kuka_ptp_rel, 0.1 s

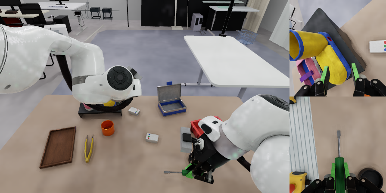R joints 61 -38 -27 -173 -1 153 -44, 253 -148 66, 4 36 -93, 99 -10 0, 19. L joints -90 8 61 -127 60 151 -47, 585 145 126, 67 19 -72, -31 -81 -50, 50. Camera -19 15 599, 79 -1 -61, -1 -100 1

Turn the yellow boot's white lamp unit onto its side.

R: GRIP(0.0)
L: PTP_REL {A1 1.20, A2 1.60, A3 -2.13, A4 1.96, A5 -3.37, A6 -2.38, A7 9.91}
L: GRIP(49.6)
